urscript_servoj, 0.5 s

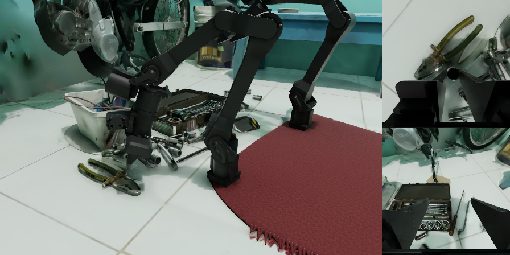R joints 1 71 74 -44 -1 1, 354 -217 289, 75 3 -66, 3 -100 -2, 86. L joints 32 71 35 -35 -8 -21, 192 380 50, 20 28 -94, 82 -57 0, 19. Camera -348 712 409, 64 -66 -40, -72 -70 0
servoj([0.0250, 1.2316, 1.2906, -0.7766, -0.0128, 0.0117]) # right
rq_move(0) # right
servoj([0.5667, 1.2370, 0.6055, -0.6118, -0.1314, -0.3700]) # left
rq_move(197) # left

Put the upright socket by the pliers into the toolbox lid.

servoj([0.5390, 1.1317, 0.6538, -0.7635, -0.1406, -0.3969]) # left
rq_move(255) # left
